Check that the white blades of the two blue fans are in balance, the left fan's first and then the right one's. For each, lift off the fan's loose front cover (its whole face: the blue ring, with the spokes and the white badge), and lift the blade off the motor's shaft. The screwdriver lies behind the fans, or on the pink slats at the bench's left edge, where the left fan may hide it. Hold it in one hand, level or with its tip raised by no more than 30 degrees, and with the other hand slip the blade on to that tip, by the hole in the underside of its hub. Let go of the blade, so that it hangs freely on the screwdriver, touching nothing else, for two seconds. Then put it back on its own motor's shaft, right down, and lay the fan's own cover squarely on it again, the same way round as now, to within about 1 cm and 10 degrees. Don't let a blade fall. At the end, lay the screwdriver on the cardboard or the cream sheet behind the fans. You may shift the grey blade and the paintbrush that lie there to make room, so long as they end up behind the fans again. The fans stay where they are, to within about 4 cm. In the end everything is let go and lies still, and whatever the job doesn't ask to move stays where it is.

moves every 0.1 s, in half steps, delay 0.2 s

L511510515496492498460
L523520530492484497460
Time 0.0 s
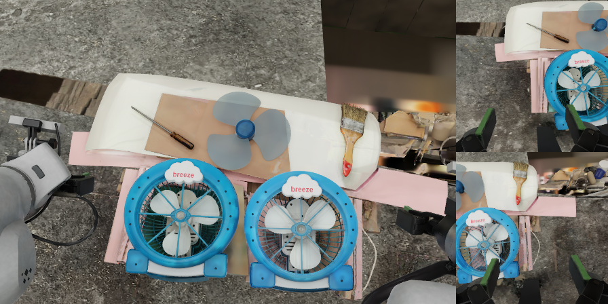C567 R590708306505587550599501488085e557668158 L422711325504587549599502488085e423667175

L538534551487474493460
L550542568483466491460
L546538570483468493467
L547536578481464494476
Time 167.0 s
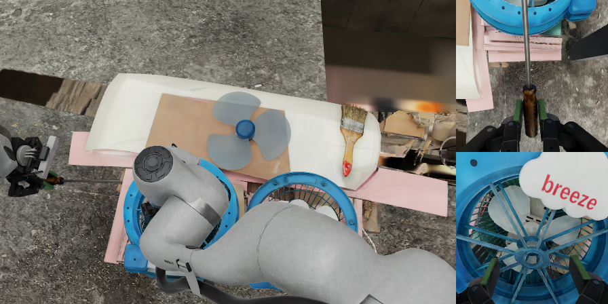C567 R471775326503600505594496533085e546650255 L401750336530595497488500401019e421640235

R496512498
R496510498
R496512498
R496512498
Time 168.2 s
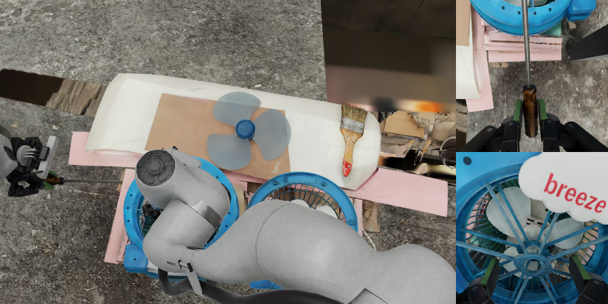C567 R471778326502600506594496533085e545651256 L401750336530595497488500401019e421640235

hold
hold
hold
hold
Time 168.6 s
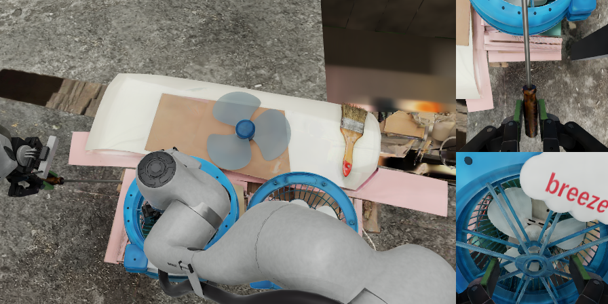C567 R470779326501600506595497533085e545651256 L401750336530595497488500401019e421640235

hold
R502498502500500498460
R502498502500500498460
R502498500500500500460
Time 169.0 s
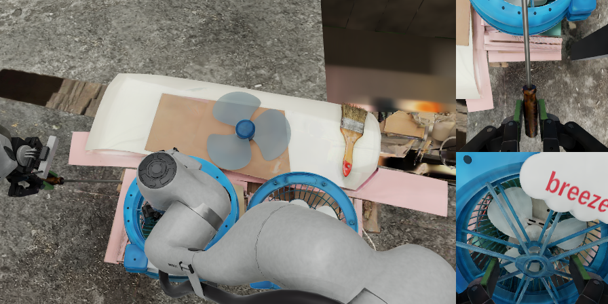C567 R470779326501600506595497532084e545651256 L401750336530595497488500401019e421640235

R500498500500500500460
R500498500500500500460
R500498500500498500460
R500498500500498500460
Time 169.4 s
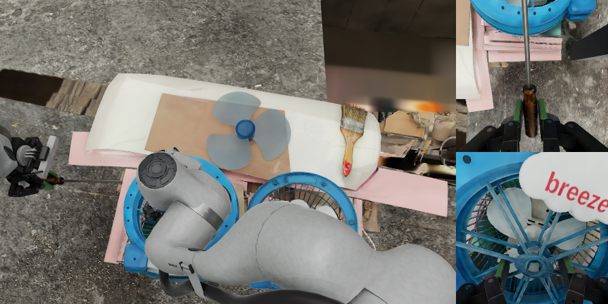C567 R470779326501600507595497532063e545651256 L401750336530595497488500401019e421640235

hold
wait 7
R506468498
R510440495
R511424491
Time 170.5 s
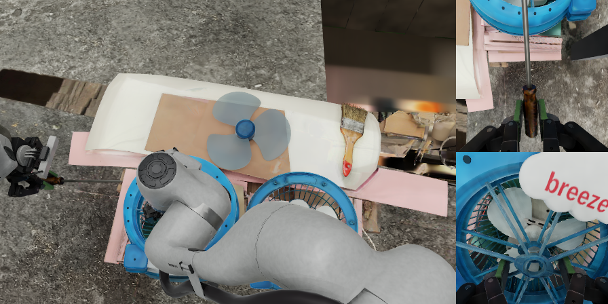C567 R470779326501600507594497533063e545650255 L401750336530595497488500401019e421640235

R541428485
R568440478500502498490
R576462478
R592478472
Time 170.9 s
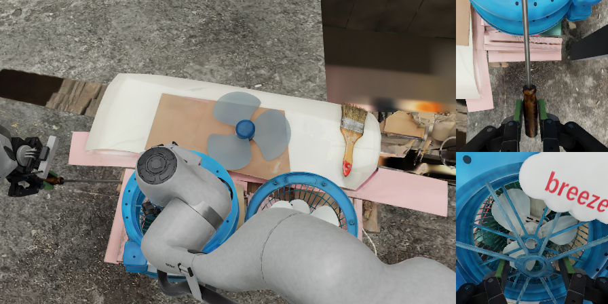C567 R473769327500600508594497534063e547648249 L401750336530595497488500401019e421640235

R598486470
R594490472500502498490
R596490476 L509500507498492500490
R597490478 L515500513498486502490
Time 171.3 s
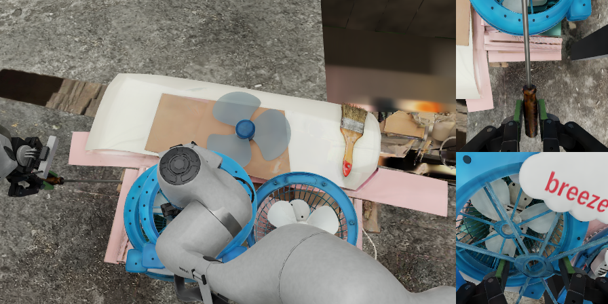C567 R486767324503600507594495534063e551644240 L401750336530595497488500401019e422640235

R591492480504500502490 L520500518498482502490
R593492480 L530500528496476504490
R597492480506500503490 L539502535496468504490
R589492481504502504490 L541502537496466504490
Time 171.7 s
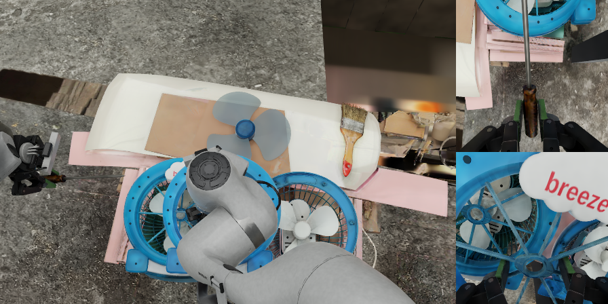C567 R497767322504600508594494535063e553642233 L402749337530595497494499400019e422640235

R593490480506502503490 L545504540494464504490
R595490482 L545506540494462504490
R589490483 L543508539494464504490
R591490482506500501490 L543508541494462504490
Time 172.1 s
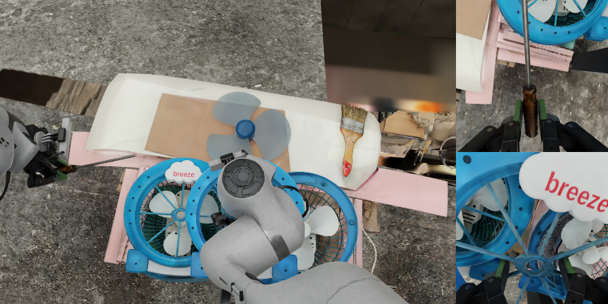C567 R512766319504600509594494535063e556640224 L409749343528596501513497401019e423640236

R593490482 L544510543494462504490
R587492485 L542508541494464504490
R589496485 L544508545494460504490
R591502486 L548508550494458504490
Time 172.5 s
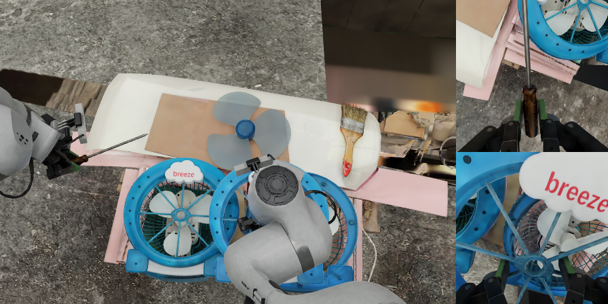C567 R526766317504599510593493535063e559640216 L415749347525597504531496405019e424640237

R575504490506502501490 L540506547494464504490
R566524495506502501490 L546508552494460504490
R558544497 L551510558494456504490
R541566505 L557512563493450507490
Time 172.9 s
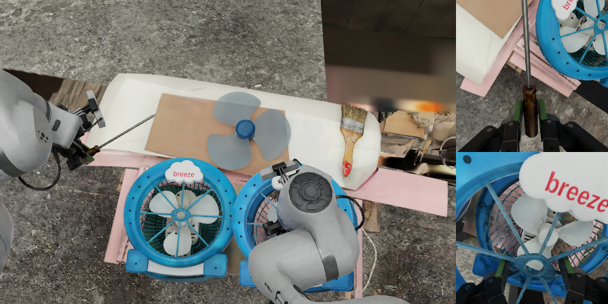C567 R538767315504599511593492535063e560640212 L421749352522597506549494413019e425640240

R529582510 L564516565493448507490
R515574515 L564520567491446509490
R505562518 L564522569491446509490
R501544518 L566526569491446509490
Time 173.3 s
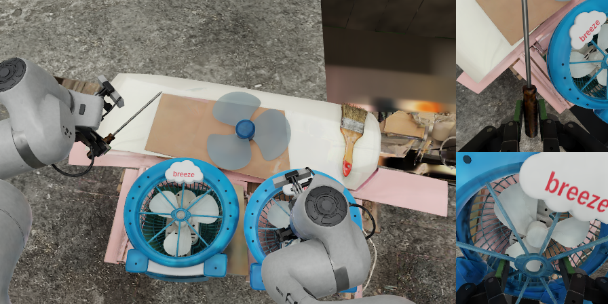C567 R543776314504599513593492535063e560640215 L430750360518598509570493429019e426640244

R499530516 L568530571491446509490
R497518516 L572536572493446509490
R497510516 L574540572493446509490
R497504516 L553532558495462506490
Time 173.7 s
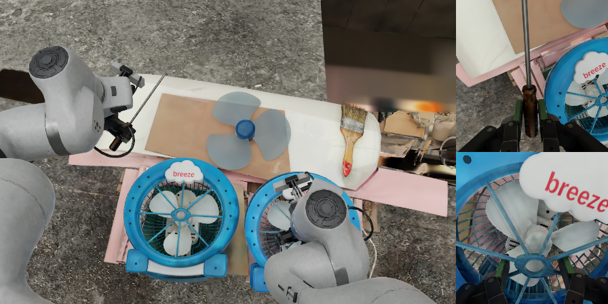C567 R544781315503599512593492536063e560640222 L441753367512599509587494452019e428641252

R497502516 L553536556495464506490
R497502516 L555538558495460506490
R497502514 L546534552497466506490
R499504510 L559540555496464504490
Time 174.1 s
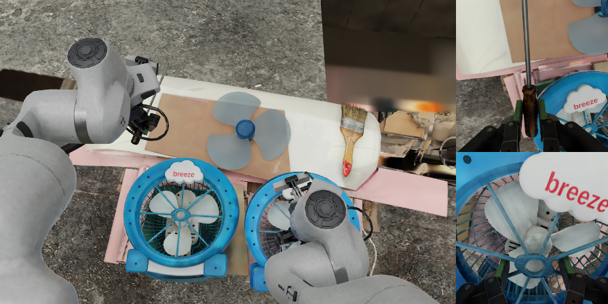C567 R544782315504599512593492536063e560640223 L448757372508599508595495469019e429643259

R498504504 L563546559495462506490
L555542554497468506490
L556554552495468506490
L554566550494468504490
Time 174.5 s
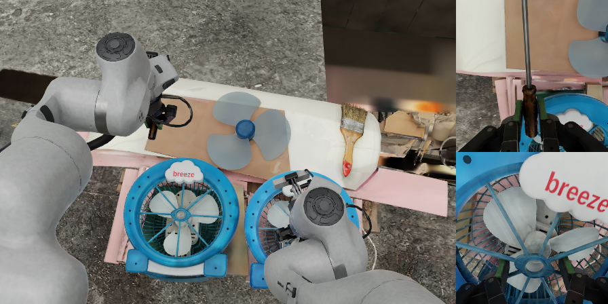C567 R543782317504599513594492534063e559640225 L457762378504600507599497490019e430647268

L550574550495468506490
L540588545497476506490
R500498500 L527600540499482506490
R500500500 L519602535498486504490
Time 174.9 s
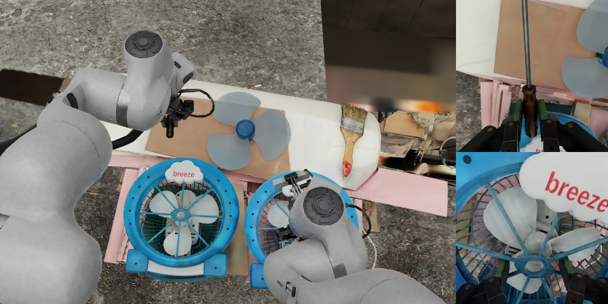C567 R543782317504599512594492534063e559640225 L465770382502600504600498505019e433651277

R502500500 L508584529500492504490
R502502500 L504574526
L500562524
R502504500 L500554520
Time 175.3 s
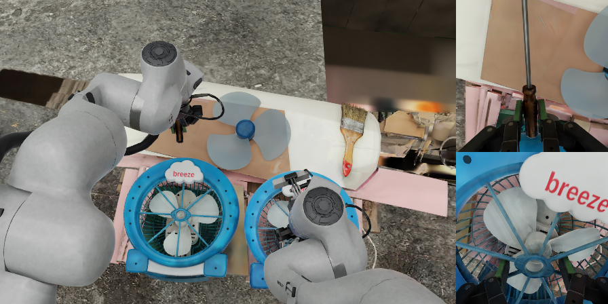C567 R543782317504599513594492535062e559640226 L468783384501600503599499511019e434657285

R502506498 L499544518
R502506498 L499540516
R502508498 L499534516
R502510498 L499532516
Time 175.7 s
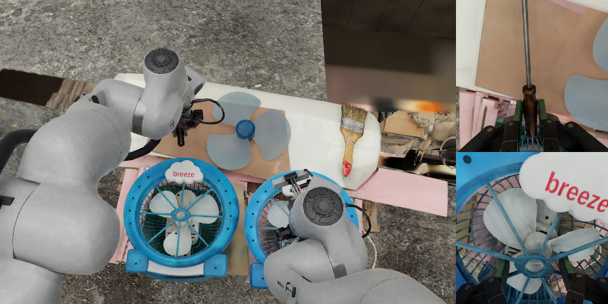C567 R543782317504599513594492535062e559640226 L468789385501600503599499511019e435659289

R502510498 L499530516
R502512498 L499530516
R502512498 L499530514
R502510498 L499526514
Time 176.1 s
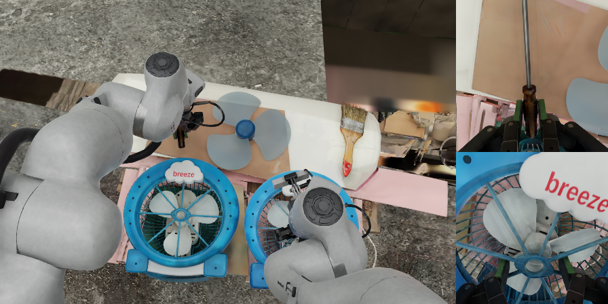C567 R543783317504599513594492535062e559640226 L468792385501600503599499512019e435661290

R502510498 L499522514
R500510498 L499518514
R500510498 L499516514
R500508498 L499514514
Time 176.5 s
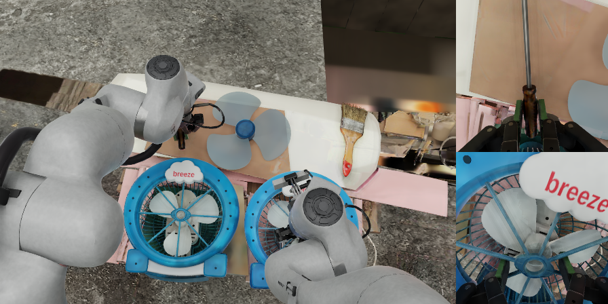C567 R544784317504599513594492535062e559640227 L468794385501600503599499512019e435662291

R502506498 L499512514
R502506498 L499512514
R502504498 L499512514
R502504498 L501512512
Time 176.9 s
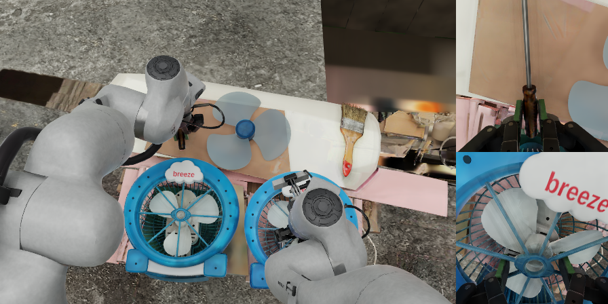C567 R543784317504599513594492534062e559640228 L468794385501600503599499511019e436662291

R500504498 L501508508
R500504498 L500504504
R500504498
R500504498
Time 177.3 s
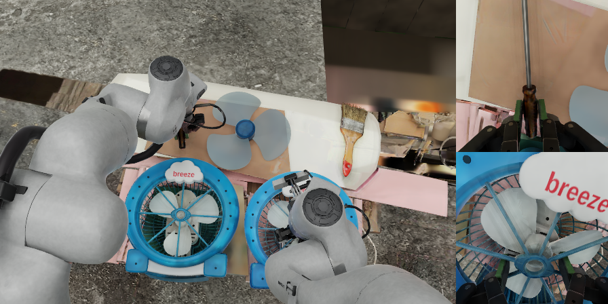C567 R543784317504599513594492534062e559640228 L468796387499600504599500511019e437663292

hold
hold
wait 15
L500500496
hold
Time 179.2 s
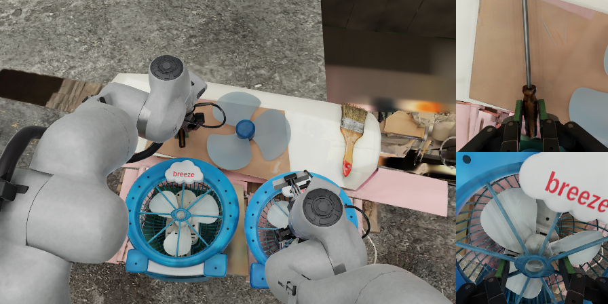C567 R543785317504599513594492534062e559640228 L468796387499600504599500511019e437663292

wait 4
L500506500
L500514500
L500516500
L500522502
L502524506
L503526508
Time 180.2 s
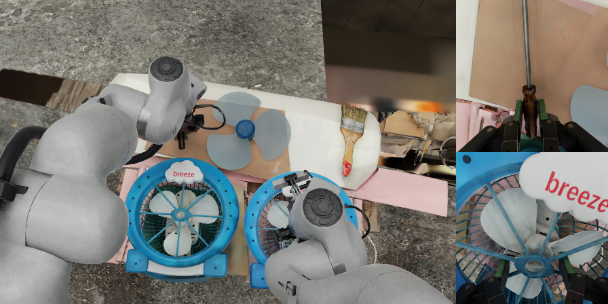C567 R543785317504599513594492534062e559640228 L467796386499600504599501511019e437663292

L503530510
L503534512
L503534514
L503534514
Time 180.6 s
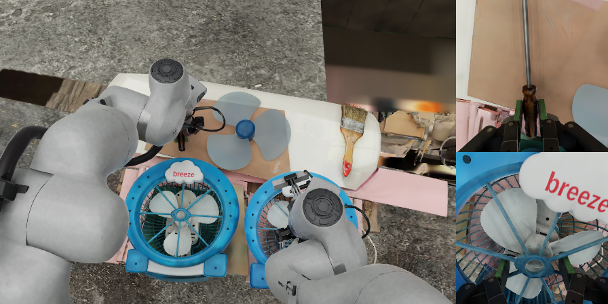C567 R543785317504599513594492534062e559640228 L467798385499600503599501511019e437664293

L501534514
L501528516
L501528516
L499528516
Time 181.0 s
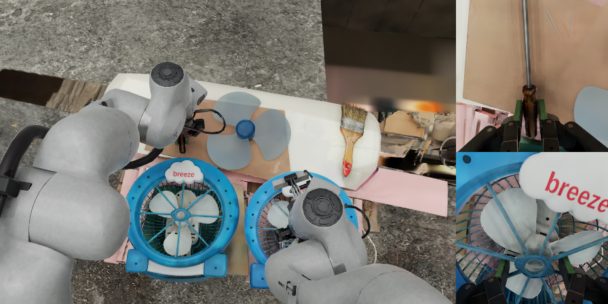C567 R543785317504599513594492534062e559640228 L468801385499600503599500511019e437665294

L499530518
L499530518
L499530518
L501528518
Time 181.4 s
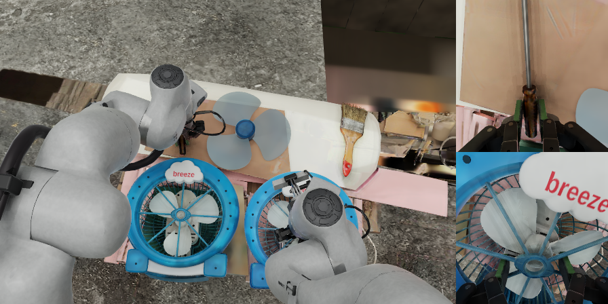C567 R543785317504599513594492534062e559640228 L467803384499600503599500511019e437666295

L501526518
L501526518
L502524520
L502526520
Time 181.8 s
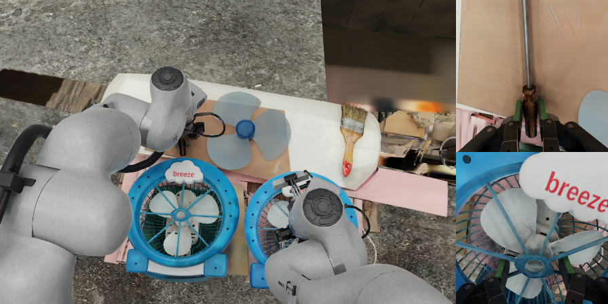C567 R543785317504599513594492534062e559640228 L467804384500600503599500511019e437667296

L502526520
L502528520
L502532520
L501534518
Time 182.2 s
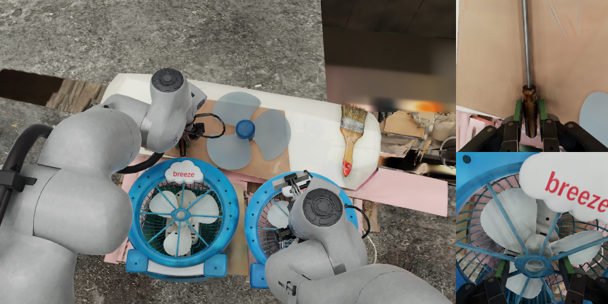C567 R543785317504599513594492534062e559640228 L467805384500600503599500511019e437667296

L501538518
L500500500500500500490
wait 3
R500506498500500500514 L500500500500500500514
R502508500 L500500500500500500509
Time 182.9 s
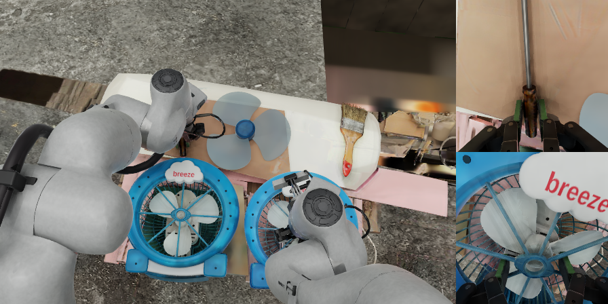C567 R543785317504599513594492534062e559641228 L467806384500600503599500511019e437667296

R502508500 L500500500500500500509
R502508500498500500496
R502500502500500500489
R500496502500500500490
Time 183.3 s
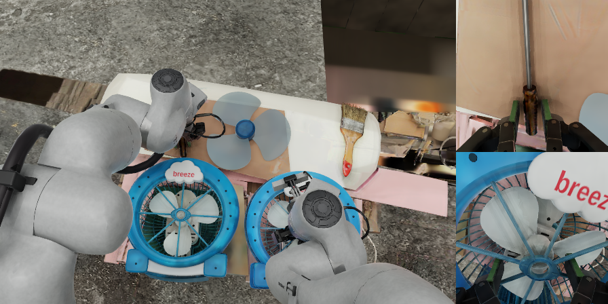C567 R543786317503599513594492535076e559641229 L467805385500600503599500511028e437667296

R500494502
R498494502
R498492502
R498492502
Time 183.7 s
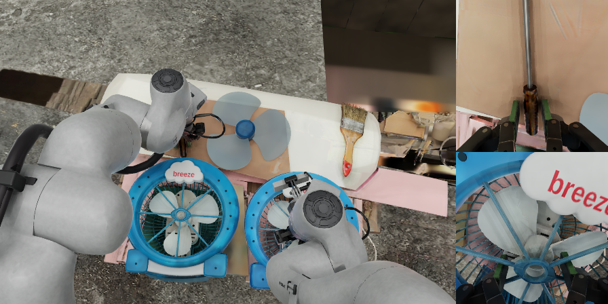C567 R544787317503599513594492534066e560641230 L467806384500600503599500511028e437667296

R498492502
R500494502
R500494500
R500494500
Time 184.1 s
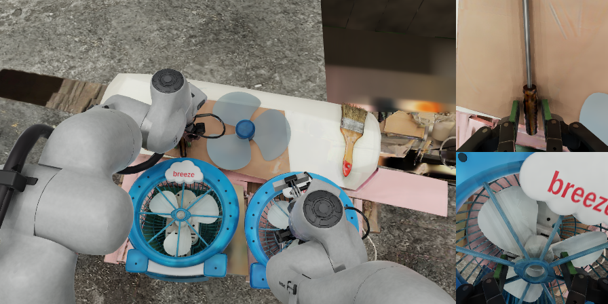C567 R544786317503599513594492534066e560641230 L467806384500600503599500511028e437667296

R500494500
R500496498
hold
hold
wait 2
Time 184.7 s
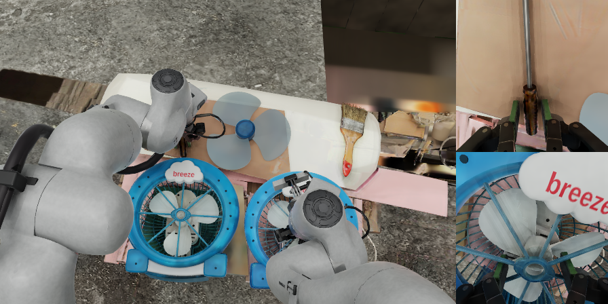C567 R544786317503599513594492534066e560641230 L467806384500600503599500511028e437667296

hold
R500478496498500500520 L500474500
R500454494500500500520 L500448498
R499418492500498500517 L496406496
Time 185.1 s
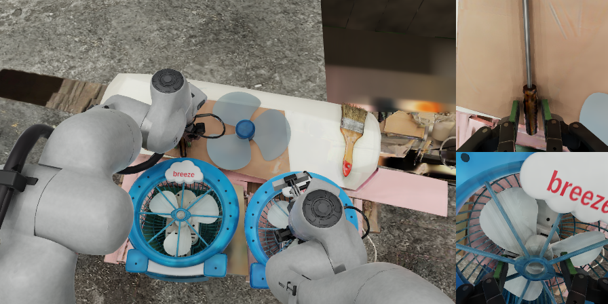C567 R543785317504599513594492534067e560641228 L467806384500600503599500511028e437667296

R503388490502498500508 L491374489
R521372492 L468362481
R540368497 L446362474
R565376505 L411384467
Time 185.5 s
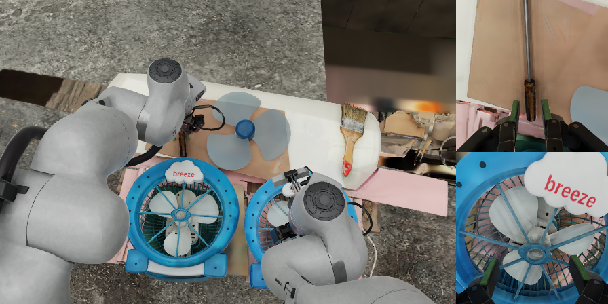C567 R543773316504599511594493535085e560640216 L467791386500600505599500511028e436661290

R581388509 L385406465
R579414513 L381430466
R576434516 L389444467
R568452518 L409454469
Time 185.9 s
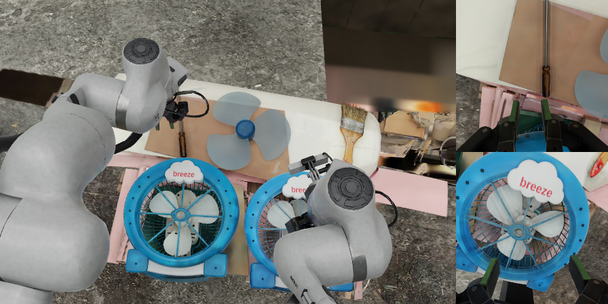C567 R552755317503599513593493535085e562642201 L454775384500600505599500511028e432653280

R549472516 L442470475
R546478516 L452474478
R543482514 L458478479
R543482514 L458478481
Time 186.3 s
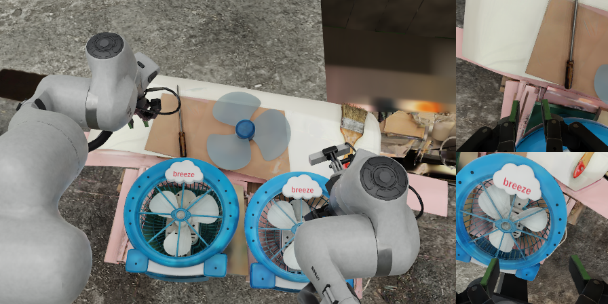C567 R558748318501599513594494535085e563643197 L442769382500600505599500511028e428649274

R543484512 L463480485
R541486513 L467482487
R539488511500500494500 L471484486
R537490511500500494500 L475488488
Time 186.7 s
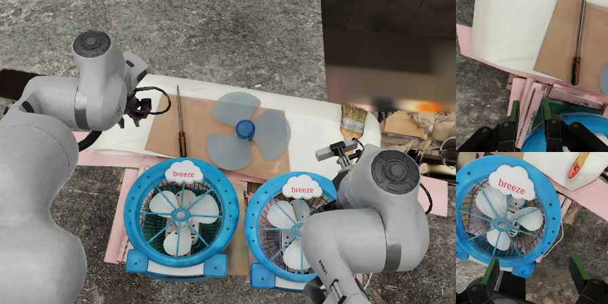C567 R561746319501599513594495535085e563643197 L437766381500600505599500511028e427648271

R535490511500500494500 L475490488
R537492511500500494500 L477490488
R537492511501500494500 L477488488
R535494509501500494500 L481490490
